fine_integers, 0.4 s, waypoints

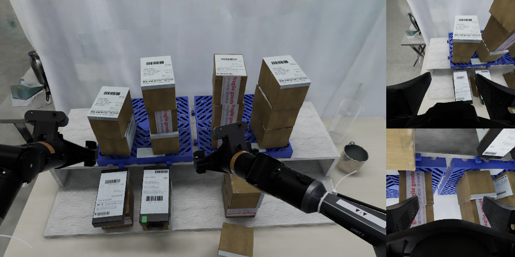R 333 -67 271, 73 32 -61, -31 94 13, 99. L 306 276 325, 72 -3 -70, -6 -100 -2, 98. Camera -131 0 828, 71 -1 -71, -2 -100 0
33261,-6683,27113,-2800,22237,3221,9870,30565,27616,32517,28903,-967,12245,9837

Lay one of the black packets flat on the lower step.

28954,7404,18483,-949,25230,543,9954,24139,31592,30981,28543,920,13741,9980
